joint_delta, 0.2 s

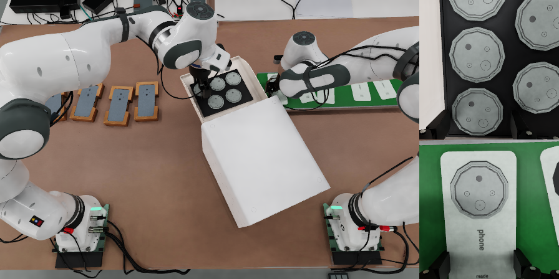R joints 8 23 16 -125 -11 147 32, 503 -292 54, 0 0 -100, 1 -100 0, 73. L joints -30 22 -22 -97 10 114 13, 426 49 238, -2 4 -100, -93 -37 1, 71. Camera -76 3 1047, 35 2 -94, -1 -100 -2

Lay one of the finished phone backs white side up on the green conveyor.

R500500500500500500500490 L497511502510503504496499
